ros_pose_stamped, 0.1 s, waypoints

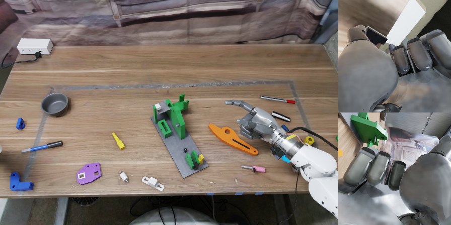R 487 -178 198, -5 98 20, -89 -13 43, 94, tips -56 -109 234, -58 -224 233, -14 -141 137, 7 -140 130, 21 -146 122. L 480 701 20, -17 4 -98, 19 98 0, 61, tips -67 136 221, -68 210 221, -25 149 131, -6 151 126, 10 156 118. Camera 37 28 877, 57 -1 -82, -3 -100 0
right_pose: {position: {x: 0.4867, y: -0.1784, z: 0.1978}, orientation: {x: -0.350, y: 0.528, z: 0.666, w: 0.394}}
right_gripper: {position: 0.0940}
right_thumb: {thumb_x: -0.0565, thumb_y: -0.1089, thumb_z: 0.2342}
right_index: {index_x: -0.0578, index_y: -0.2239, index_z: 0.2333}
right_middle: {middle_x: -0.0136, middle_y: -0.1411, middle_z: 0.1367}
right_ring: {ring_x: 0.0070, ring_y: -0.1398, ring_z: 0.1301}
right_little: {little_x: 0.0208, little_y: -0.1463, little_z: 0.1221}
left_pose: {position: {x: 0.4803, y: 0.7014, z: 0.0203}, orientation: {x: -0.097, y: -0.991, z: -0.010, w: 0.089}}
left_gripper: {position: 0.0608}
left_thumb: {thumb_x: -0.0667, thumb_y: 0.1365, thumb_z: 0.2212}
left_index: {index_x: -0.0679, index_y: 0.2095, index_z: 0.2212}
left_middle: {middle_x: -0.0249, middle_y: 0.1494, middle_z: 0.1306}
left_ring: {ring_x: -0.0058, ring_y: 0.1509, ring_z: 0.1257}
left_little: {little_x: 0.0102, little_y: 0.1559, little_z: 0.1181}

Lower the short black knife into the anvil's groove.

right_pose: {position: {x: 0.4866, y: -0.1785, z: 0.1977}, orientation: {x: -0.350, y: 0.527, z: 0.666, w: 0.394}}
left_pose: {position: {x: 0.4795, y: 0.6992, z: 0.0121}, orientation: {x: -0.093, y: -0.991, z: -0.007, w: 0.094}}
left_gripper: {position: 0.0593}
